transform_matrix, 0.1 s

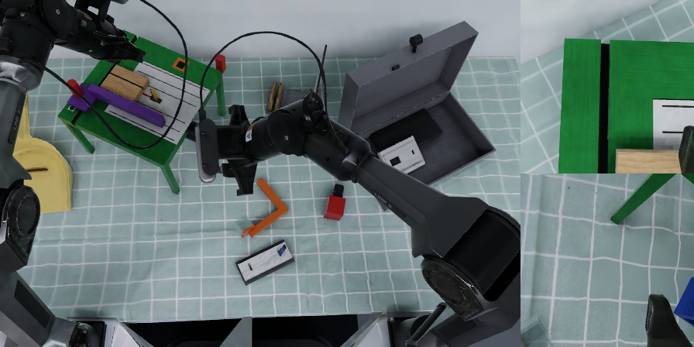R 295 48 180, 16 50 -85, 96 11 24, 34. L 485 217 232, 44 -23 -87, -43 -90 2, 0. Camera 0 2 847, 37 -3 -93, -1 -100 3
right matrix: -0.213 0.964 0.159 0.295 0.858 0.107 0.502 0.048 0.467 0.244 -0.850 0.180; gripper: 0.034
left matrix: 0.787 -0.429 0.444 0.485 -0.365 -0.903 -0.227 0.217 0.498 0.017 -0.867 0.232; gripper: 0.000

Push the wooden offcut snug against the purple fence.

right matrix: -0.338 0.937 0.087 0.282 0.886 0.286 0.364 0.014 0.317 0.200 -0.927 0.134
left matrix: 0.791 -0.433 0.432 0.497 -0.376 -0.902 -0.215 0.211 0.483 0.007 -0.876 0.207
